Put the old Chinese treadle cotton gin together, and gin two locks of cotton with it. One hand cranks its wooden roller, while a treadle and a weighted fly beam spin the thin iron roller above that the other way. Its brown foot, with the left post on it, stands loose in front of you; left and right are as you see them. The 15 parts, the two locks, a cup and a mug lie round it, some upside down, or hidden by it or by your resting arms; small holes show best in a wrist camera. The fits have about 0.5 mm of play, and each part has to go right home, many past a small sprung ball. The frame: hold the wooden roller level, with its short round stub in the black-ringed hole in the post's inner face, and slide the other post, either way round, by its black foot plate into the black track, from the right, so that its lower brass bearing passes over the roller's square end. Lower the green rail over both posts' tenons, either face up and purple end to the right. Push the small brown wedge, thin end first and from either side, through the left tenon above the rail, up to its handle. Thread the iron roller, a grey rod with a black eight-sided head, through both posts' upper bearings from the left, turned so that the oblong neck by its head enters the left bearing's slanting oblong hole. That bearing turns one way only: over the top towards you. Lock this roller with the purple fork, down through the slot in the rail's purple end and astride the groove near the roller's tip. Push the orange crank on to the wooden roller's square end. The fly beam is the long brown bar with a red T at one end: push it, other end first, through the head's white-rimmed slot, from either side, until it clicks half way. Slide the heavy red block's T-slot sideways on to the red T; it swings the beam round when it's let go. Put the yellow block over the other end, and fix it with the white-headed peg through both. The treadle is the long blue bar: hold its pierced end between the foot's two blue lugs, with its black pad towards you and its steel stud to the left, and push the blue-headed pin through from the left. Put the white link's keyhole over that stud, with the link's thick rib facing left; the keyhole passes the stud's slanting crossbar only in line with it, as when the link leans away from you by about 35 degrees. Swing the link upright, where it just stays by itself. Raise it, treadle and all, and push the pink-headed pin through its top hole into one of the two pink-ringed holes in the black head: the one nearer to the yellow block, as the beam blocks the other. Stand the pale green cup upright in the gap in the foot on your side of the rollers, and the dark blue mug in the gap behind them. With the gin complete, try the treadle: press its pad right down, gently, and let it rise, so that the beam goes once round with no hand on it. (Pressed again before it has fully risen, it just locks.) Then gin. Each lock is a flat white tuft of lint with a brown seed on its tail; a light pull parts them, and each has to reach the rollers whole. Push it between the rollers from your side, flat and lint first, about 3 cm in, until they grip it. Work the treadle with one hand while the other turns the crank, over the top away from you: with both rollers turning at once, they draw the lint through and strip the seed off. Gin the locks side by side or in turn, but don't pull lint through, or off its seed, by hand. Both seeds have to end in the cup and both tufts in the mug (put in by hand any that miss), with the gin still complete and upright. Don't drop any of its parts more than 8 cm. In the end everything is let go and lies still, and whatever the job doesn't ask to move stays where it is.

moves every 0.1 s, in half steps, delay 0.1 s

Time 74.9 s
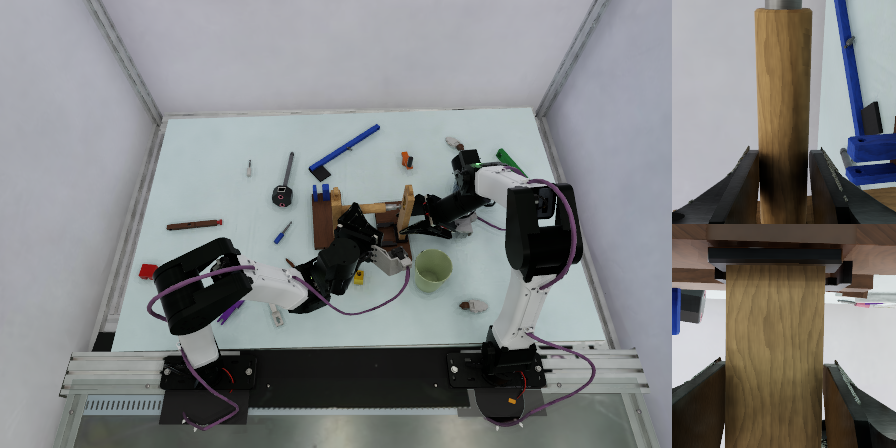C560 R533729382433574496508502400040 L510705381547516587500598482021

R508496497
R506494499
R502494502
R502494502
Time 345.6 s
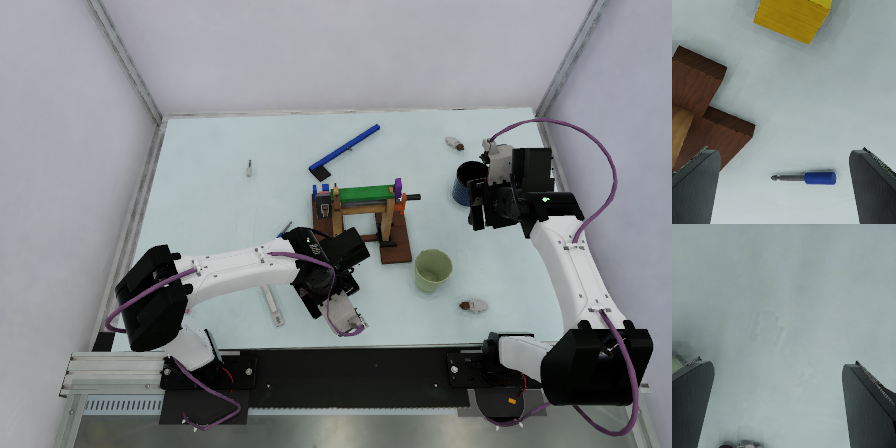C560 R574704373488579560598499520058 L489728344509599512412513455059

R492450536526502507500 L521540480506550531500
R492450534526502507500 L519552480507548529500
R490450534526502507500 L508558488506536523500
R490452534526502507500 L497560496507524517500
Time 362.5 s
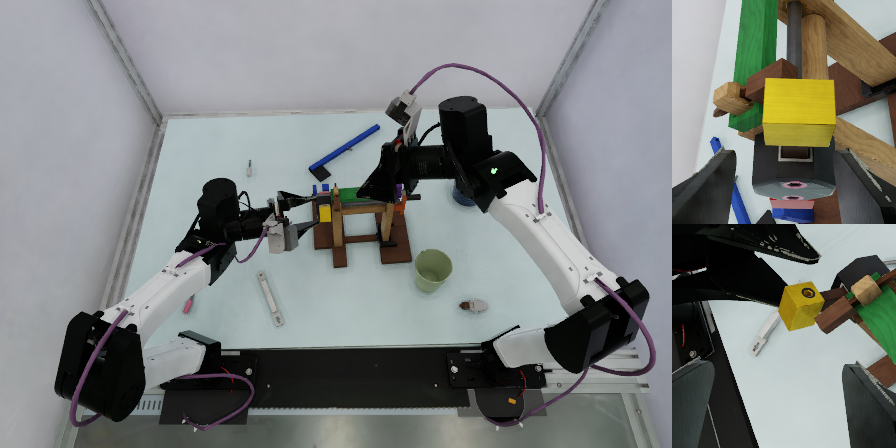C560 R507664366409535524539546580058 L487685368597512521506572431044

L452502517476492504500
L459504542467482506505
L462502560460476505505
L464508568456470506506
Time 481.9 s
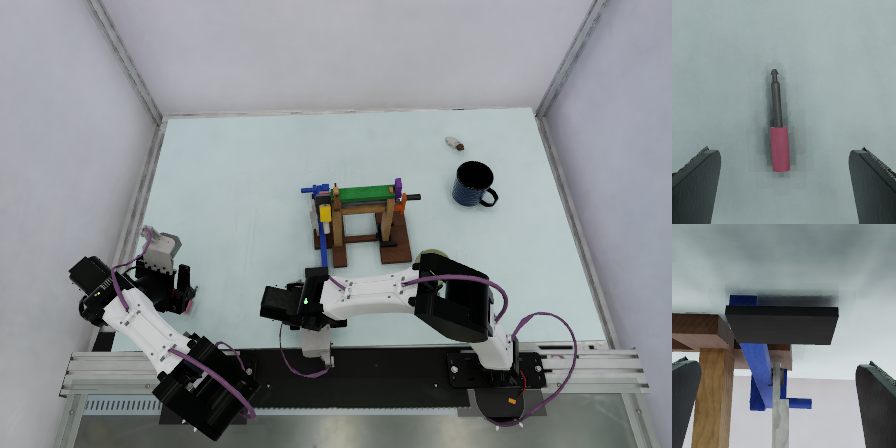C560 R483735346498589546400502493071 L409723344523571566595499468059

L488518567499492508500
L494514578504490509500
L498510588508490509500
L502500609513488506496
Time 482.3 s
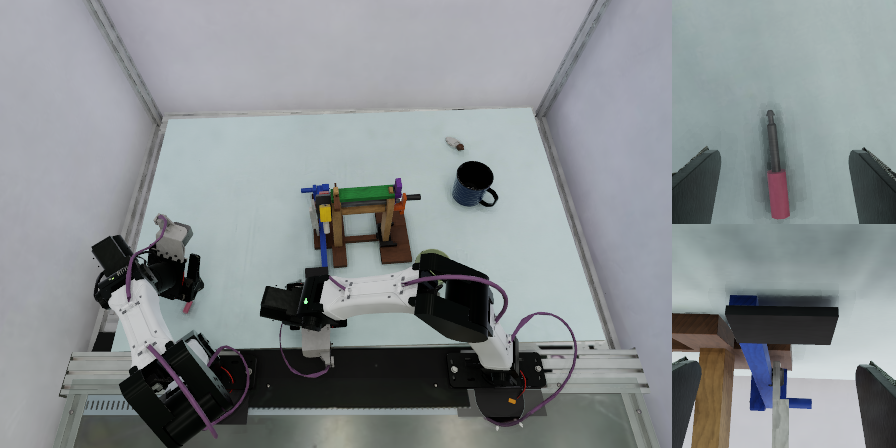C560 R483735346498589546400502493071 L412728353524575562594498467059

L503492628519484505500
L464484578517482505484
L421474525516484507487
L409468468516486509485
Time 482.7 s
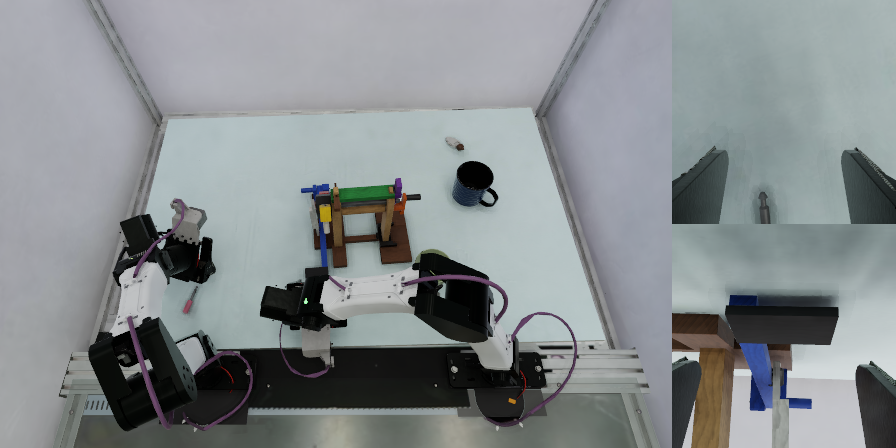C560 R483735346498589546400502493071 L411732361521576562596495474043

L434470439516498509494
L486482427516512507500
L516496422515518503500
L539522424512518498500
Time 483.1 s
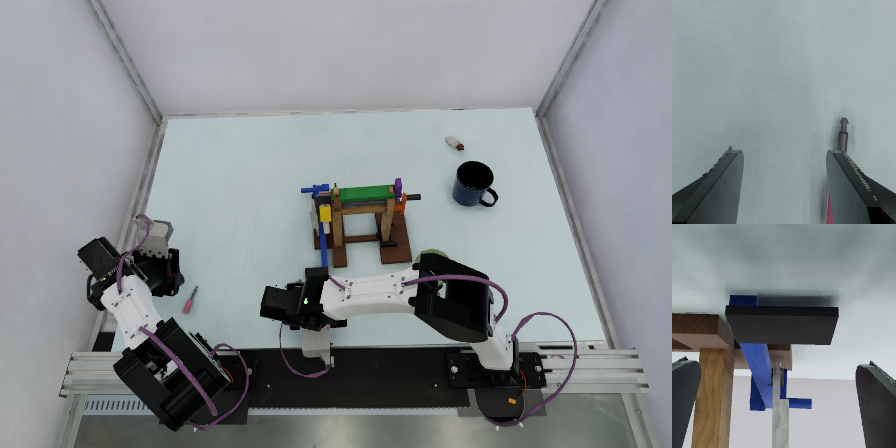C560 R483735346498589546400502493071 L399729350510573568599501483038

L548534430511518496500
L545538457511518496500
L537538479512516498500
L525532502512516500500
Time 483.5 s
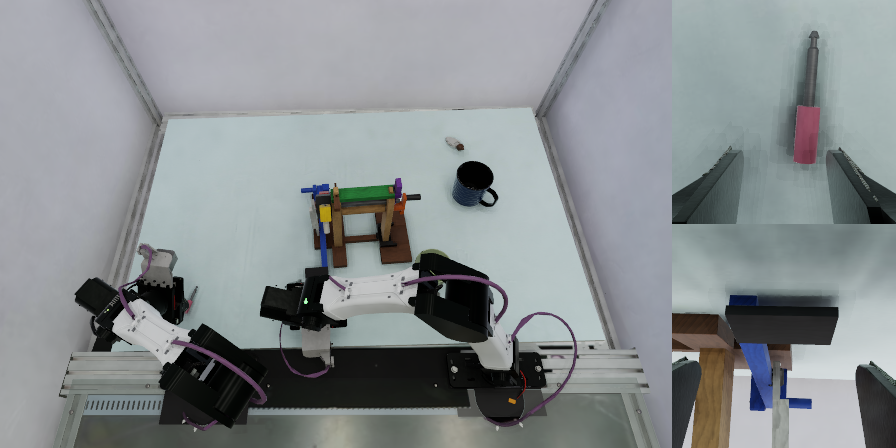C560 R483735346498589546400502493071 L404735339512572568599500483038

L514532510512514500500
L501516516513510504500
L493502520513508506500
L491492520514508508500
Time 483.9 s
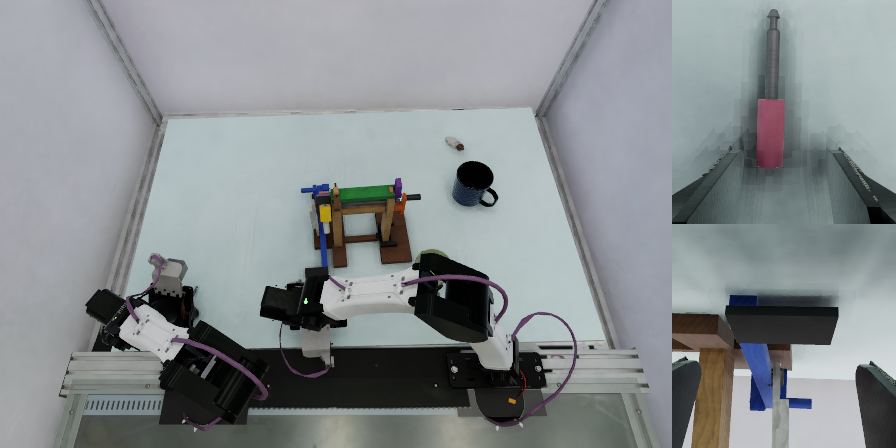C560 R483735346498589546400502493071 L407741338516572567598497480038

L491488520514508508500
L495490517511508506500
L497490517511506504500
L497490515511506502500
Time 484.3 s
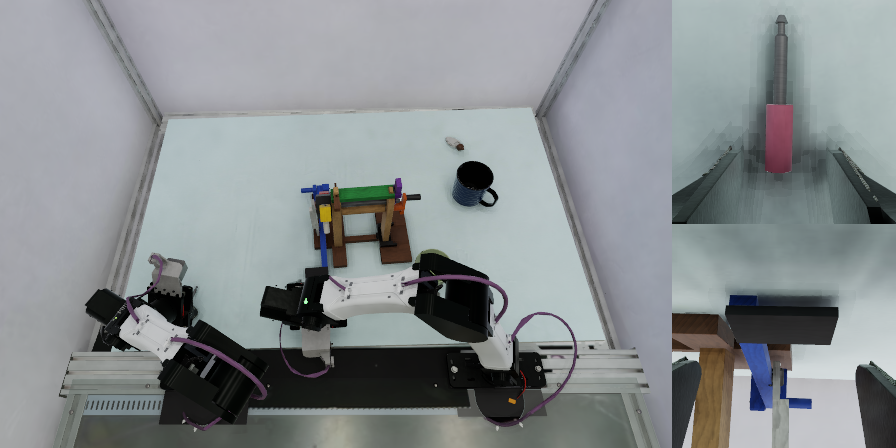C560 R483735346498589546400502493071 L406741339516571569598500478038

L500494510506504501500
L501496506
hold
hold
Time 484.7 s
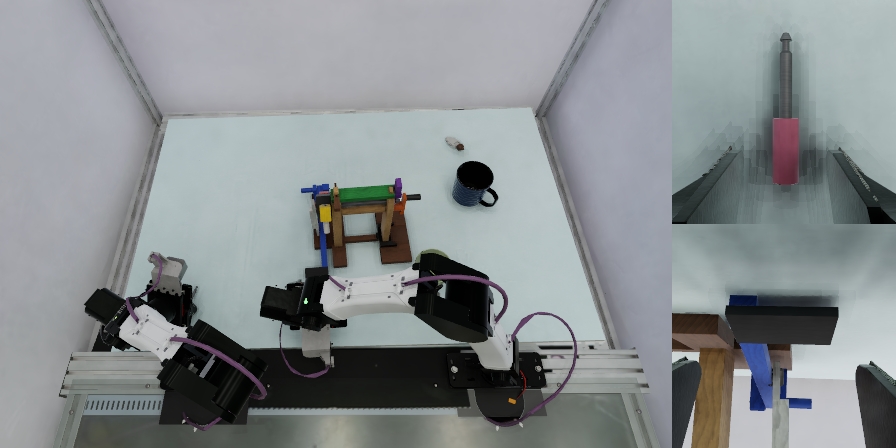C560 R483735346498589546400502493071 L406740340516569571597501476038

hold
L500506500500502500500
L500512500
L500512500500502500462
L502510500500502500462
L502504500500502500476
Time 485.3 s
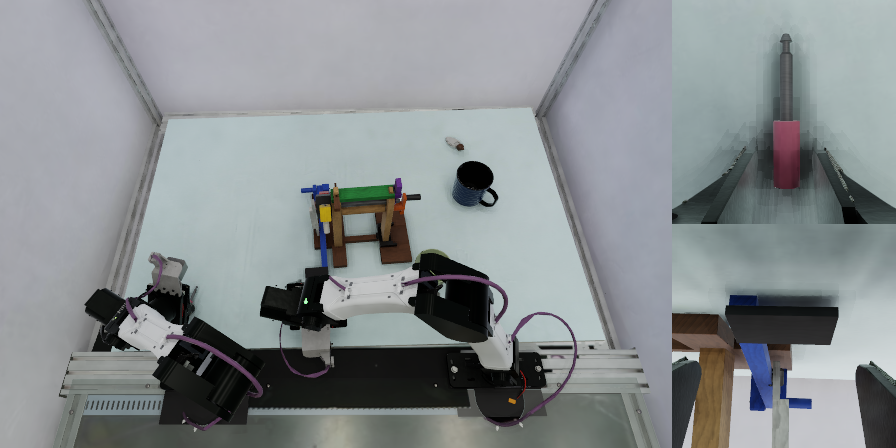C560 R483735346498589546400502493071 L406741340517568571597501476011

L502504498500502500490
L504504497498500500490
L504504497498500500490
L504504497
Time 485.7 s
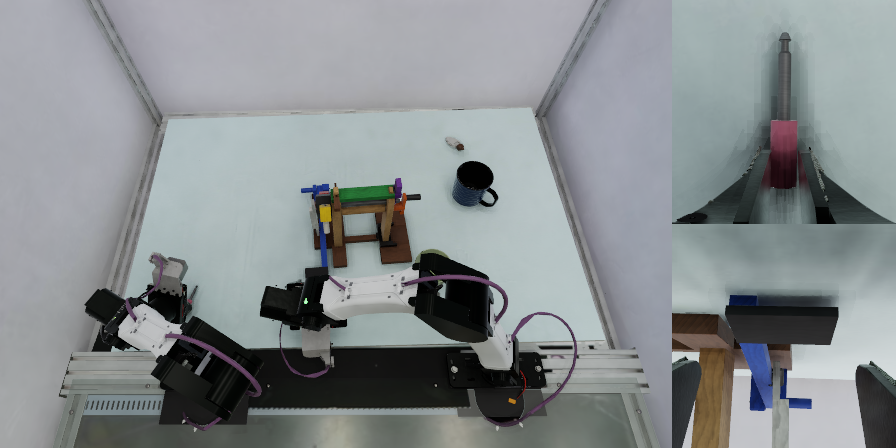C560 R483735346498589546400502493071 L406741341517568571597502475011

L501504496
L501504496
L502504498
L502504498
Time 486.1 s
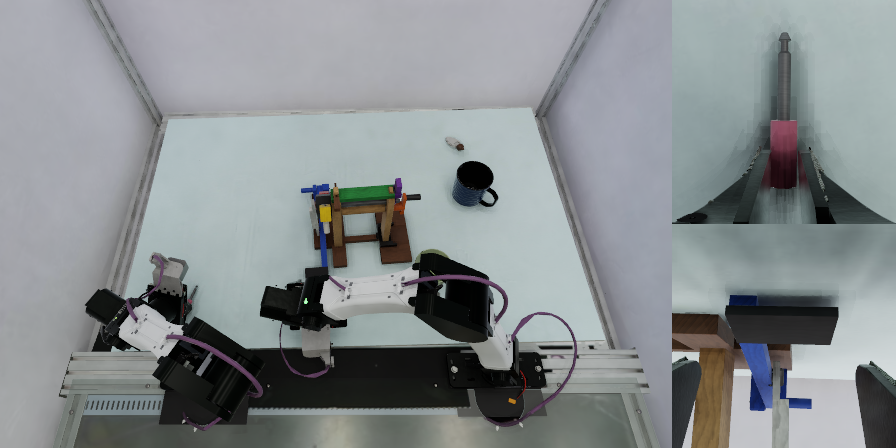C560 R483735346498589546400502493071 L406741340517568571597502475011

L502504498
L501504496
L499502496
L499502496
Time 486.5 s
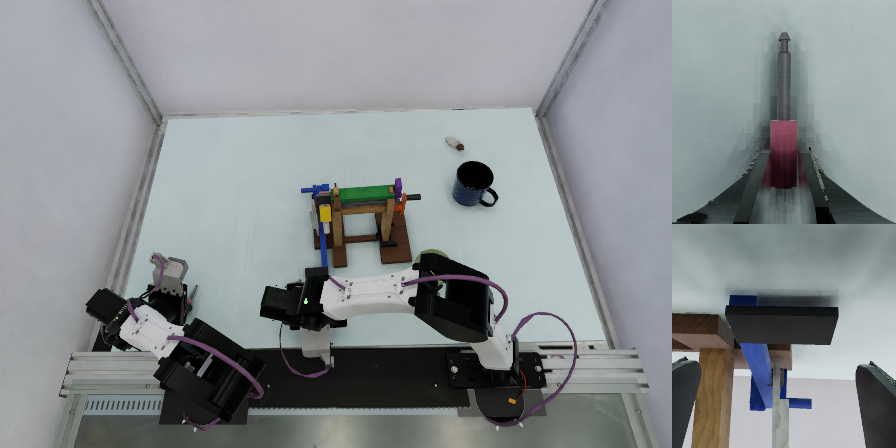C560 R483735346498589546400502493071 L406741341517568572597502475011

L499502496
L499502496
L499502496
L499502496
R493490505504506511500 L499482496
R484480511508512523500 L501462496
R479466516513518536500 L491430508501506504490
R477454520516524544500 L484402525506512509490
R480442522517528550500 L476380547513520516490
R474432523518530556500 L480374557516526519490
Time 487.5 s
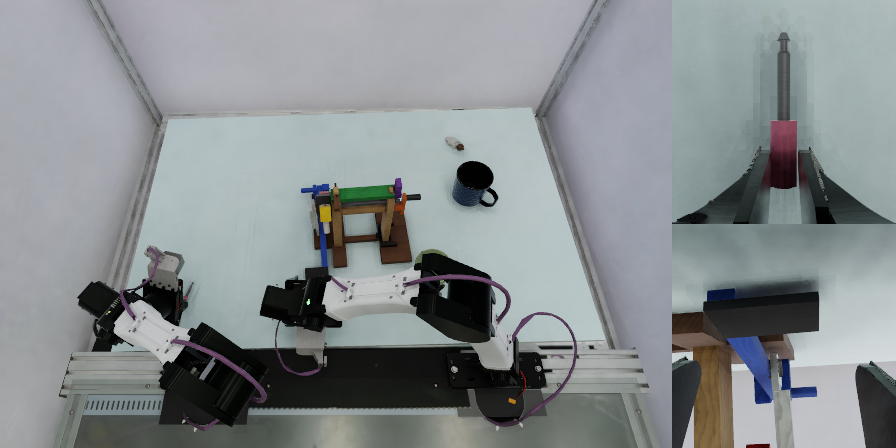C560 R481733348491586550401490499071 L405733341517569570596504473011

R475430521519530558500 L486370566516530519490
R479430520517530558500 L489364571518530521490
R481432520515530558493 L494360578520532521490
R483430519515532560493 L499358580522532520490
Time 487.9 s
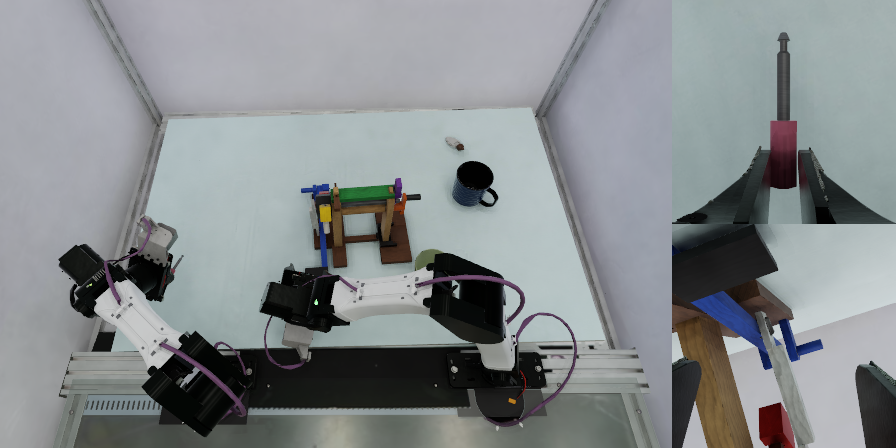C560 R477726351477578559407464511069 L403712353522566572589517457011

R485426519514532563492 L509358580524532520490
R487426517514530563500 L515358581524532520490
R491424516512530563500 L525358581526532520490
R491422516510530565500 L529356580528532517490
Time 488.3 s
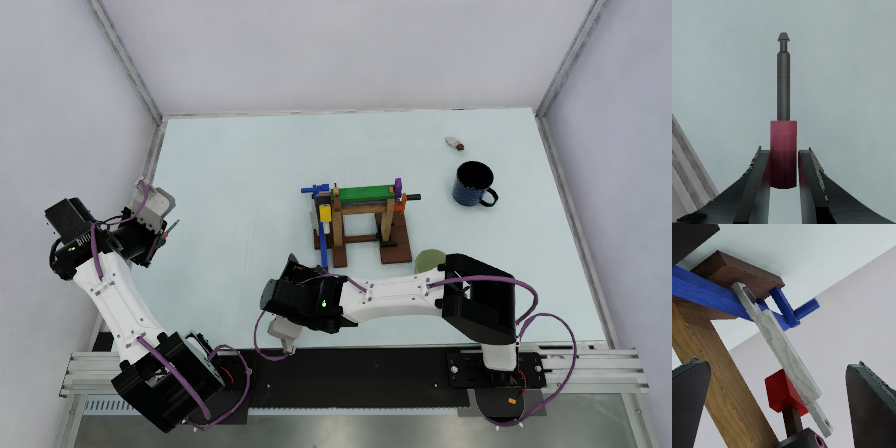C560 R476719352468568566420443519061 L405693365529563572578529444011

R493422516508530566500 L537356579529530515490
R496422513508530566500 L541358578529530513490
R498422511507528568500 L551362576530532511490
R502422510507528568500 L557362577530532509490
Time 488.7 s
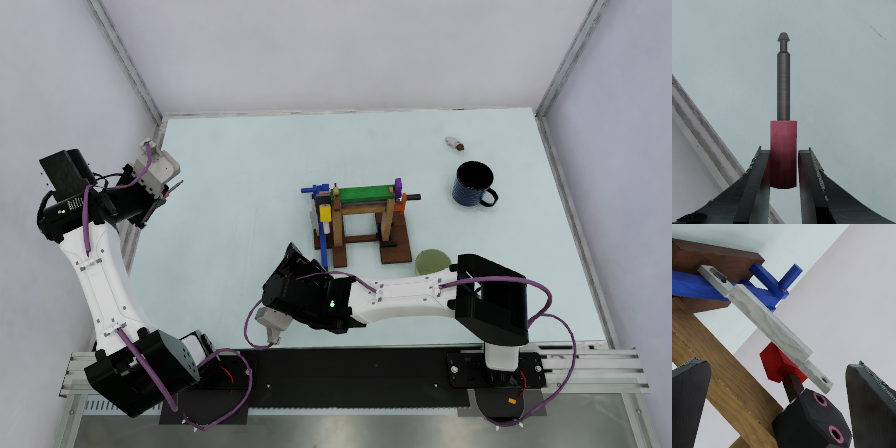C560 R475712354461558571436427525061 L411676376536557574566540437011

R504422509505528568500 L563366576530532507490
R506422509505528570500 L569366577529534505490
R505428507504524564500 L577374577529534501490
R507436507503522558500 L583378576528536499490
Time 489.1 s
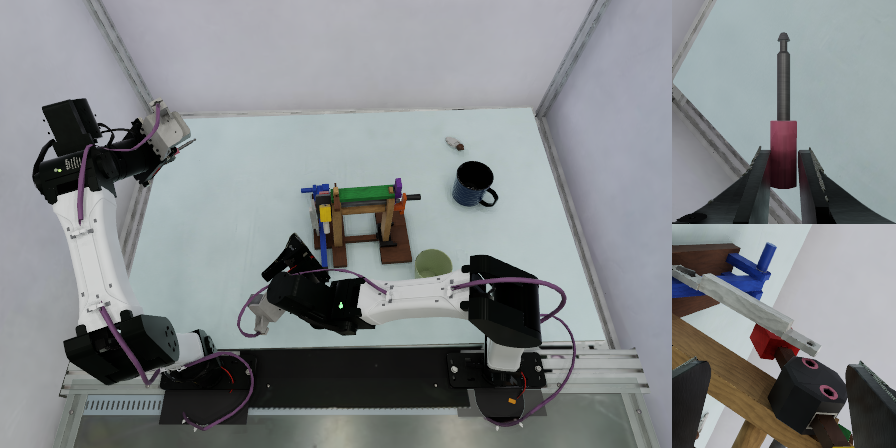C560 R475704355455545578463412529061 L422656391547550573551552431011

R505450505502516544500 L596392578526538495490
R505462503502512532500 L602400579525540493490
R504472501502508522500 L614426578521542490490
R504476501501506518500 L620446577516544487490
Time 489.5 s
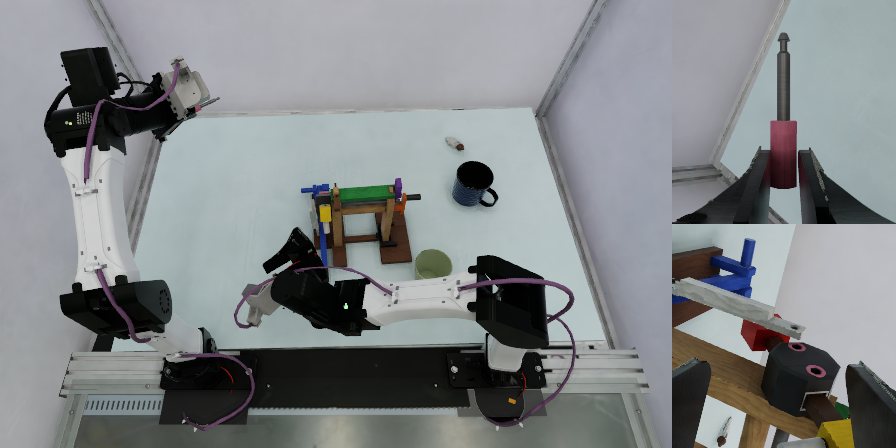C560 R475701355454539580475408530061 L436644405560544567538558428011

R504478501503504516500 L621484569506544487490
R504478501503504516500 L618512564499542486490
R502478502503504514500 L603552538488538488490
R500482500502504510500 L589576518480534490490
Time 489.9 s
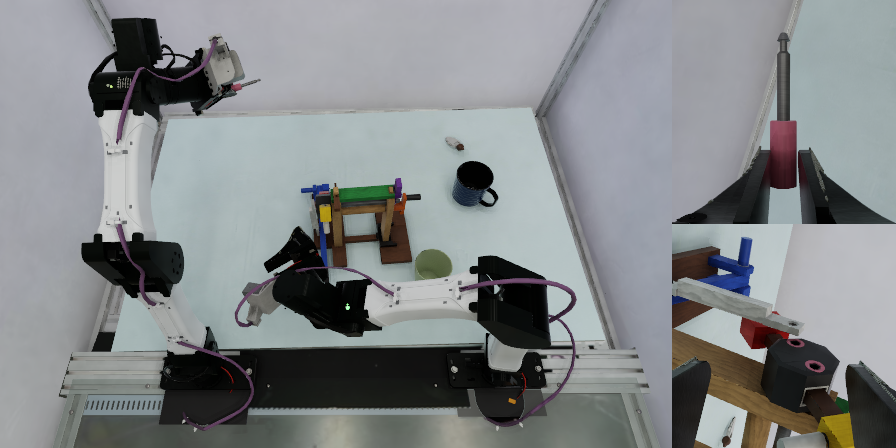C560 R475700355454537581478407530061 L452649416571544555528554421011

R500490500501502506500 L567588488476530492490
L553600468472526493490
L541610446469522496490
L532602433471520497490
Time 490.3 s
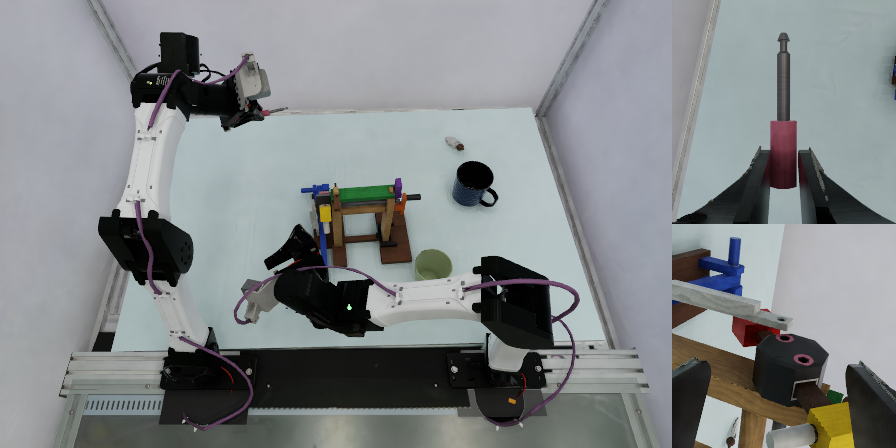C560 R475698355453534582483406530061 L462673414576555535519532407011

L527580418477520496490
L522558410483518495490
L519542405487516494490
L519538407489514494490
